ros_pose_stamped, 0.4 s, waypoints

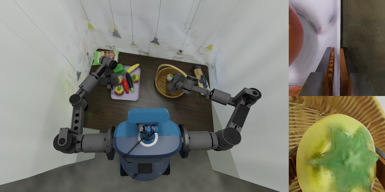R 481 -206 74, 64 14 -76, 67 -58 46, 60. L 429 264 21, -29 -2 -96, 7 100 -4, 5. Camera -25 23 1173, 32 -2 -95, -2 -100 1
right_pose: {position: {x: 0.4811, y: -0.2064, z: 0.0745}, orientation: {x: 0.822, y: 0.449, z: 0.336, w: 0.097}}
right_gripper: {position: 0.0601}
left_pose: {position: {x: 0.4292, y: 0.2636, z: 0.0213}, orientation: {x: -0.040, y: -0.988, z: 0.015, w: 0.146}}
left_gripper: {position: 0.0051}

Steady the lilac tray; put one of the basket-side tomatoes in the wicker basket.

right_pose: {position: {x: 0.4925, y: -0.2218, z: 0.0490}, orientation: {x: 0.825, y: 0.445, z: 0.334, w: 0.101}}
right_gripper: {position: 0.0542}
left_pose: {position: {x: 0.4292, y: 0.2637, z: 0.0212}, orientation: {x: -0.040, y: -0.988, z: 0.015, w: 0.146}}
left_gripper: {position: 0.0000}
